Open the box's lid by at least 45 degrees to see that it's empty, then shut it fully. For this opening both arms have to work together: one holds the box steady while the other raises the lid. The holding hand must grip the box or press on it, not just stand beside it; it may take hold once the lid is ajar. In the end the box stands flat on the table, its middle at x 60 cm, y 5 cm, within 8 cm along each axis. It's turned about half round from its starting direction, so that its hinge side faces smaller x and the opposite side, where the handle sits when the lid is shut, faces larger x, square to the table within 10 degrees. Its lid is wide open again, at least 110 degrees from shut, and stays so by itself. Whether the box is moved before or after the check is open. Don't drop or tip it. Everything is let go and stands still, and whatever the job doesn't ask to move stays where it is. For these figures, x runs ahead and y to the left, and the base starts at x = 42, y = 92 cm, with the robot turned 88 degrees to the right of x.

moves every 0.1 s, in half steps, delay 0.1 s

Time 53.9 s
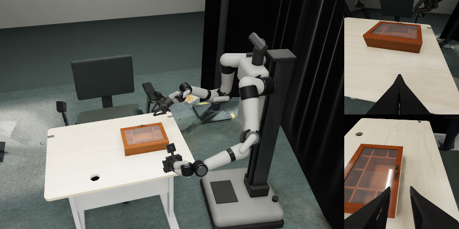C535 R469786663421553470464500593036e583776704 L491794573461535585591499542000e592751559

B511517490
B511517490
B511516491
B511516491
B511516491
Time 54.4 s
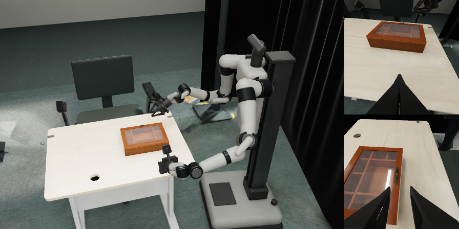C535 R466786661420553472467500594036e581776700 L486794570463535586592499540000e587751554

B511516491
B511517490
B511517490
B511517490
B511516490
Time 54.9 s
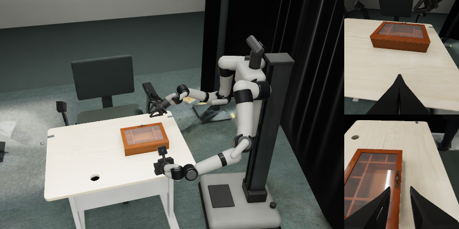C535 R464786660419553474469500595036e579776695 L481794568465535587593499537000e582751550

B511516491
B511516491
B511516491
B511517491
B511517490
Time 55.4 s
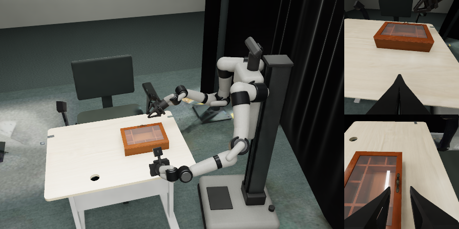C535 R461786658419553476471500596036e578776691 L476794566468535588594499535000e577751545

B511517490
B511516490
B511516491
B511516491
B508512494
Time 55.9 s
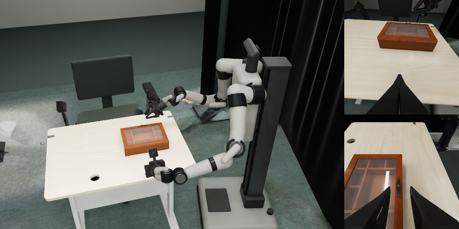C535 R458786657418553478474500596036e576776686 L471794564470535589594499533000e571751541

B505508496
B502505498
hold
hold
hold
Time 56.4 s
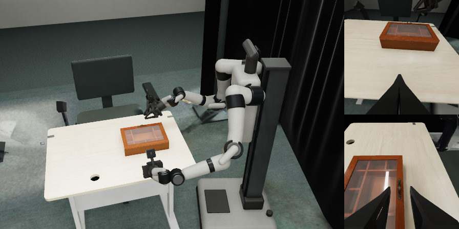C535 R457786656418553479474500597036e574776684 L469794563471535589595499532000e569751539

hold
R488512496500498500493
R474524491500498500493
R468534487500498500488
R470530481500498502492
R482518488
R490516492
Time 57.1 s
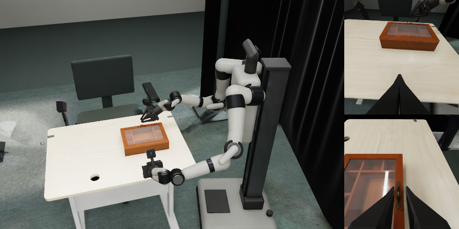C535 R452794654418554479474499597021e572775683 L469794563471535589595499532000e569751539

R490518492
R492522492
R496516492
R496510494
R496512494
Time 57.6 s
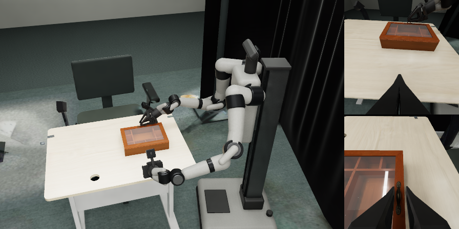C535 R450799654418553479474499597021e571775682 L469794563471535589595499532000e569751539

R498510494
R500510494e504502488
R500510494e504504488
R500508496
R502508500498500498479
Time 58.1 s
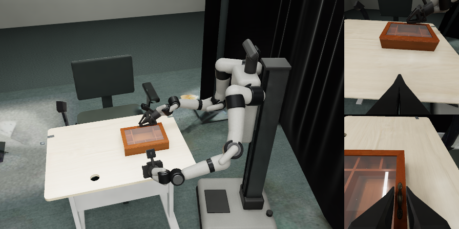C535 R449801653418553478473499596021e571775681 L469794563471535589595499532000e569751539

R500500500498500500479
R502502502500502500492
R502502500500502500495
R502502500498502500495
R502502500498500500495
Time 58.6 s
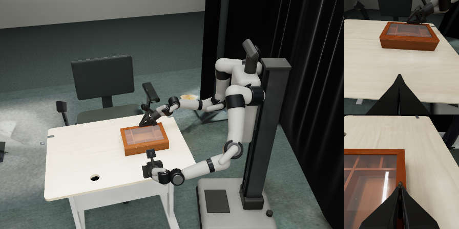C535 R449801653418552478473499596006e571775680 L469794563471535589595499532000e569751539

hold
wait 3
R502500490500492498495
R502498480502484498495
R503494466502472500495
R505496454502464500495
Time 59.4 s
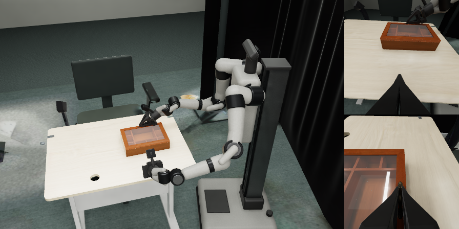C535 R449801651419552473468499595007e571775682 L469794563471535589595499532000e569751539

R507496448500460500494
R509496446500458500495
R511496444502458500494
R511496442502458500494
R511496442502460500494 Le494488496
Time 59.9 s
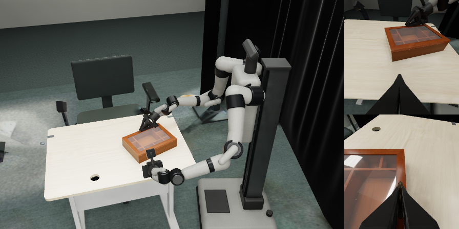C535 R451801639432552448439499579006e567770690 L469794564471535589595499532000e569751539

R513496442502458500495 Le494486496
R515496442502458502494
R517496442502458502495
R519496440502460500495
R521496438502460500495
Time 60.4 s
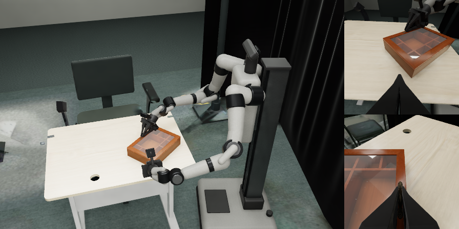C535 R455801625454552428416499554006e560764692 L469794564471535589595499532000e568750539

R523496436502460500495 L498512506
R527498433502458500494 L496522514502502502500
R531494433502458504494 L494532526
R531488435504458506494 L491536536
R527470453506470518494 L489532546
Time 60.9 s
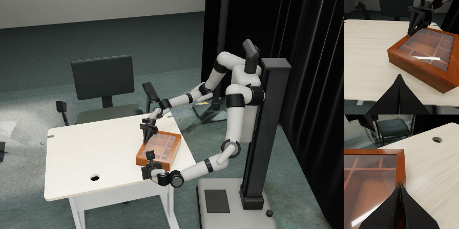C535 R461801610479552417403498523007e552759690 L468799565469534589594500533000e566751541

R521456468505482526494 L487526548
R510460484504490522494 L491512534
R506464496504496520494 L491504530
R506462498504498522494 L489502530
R508462498504498522494 L489504532
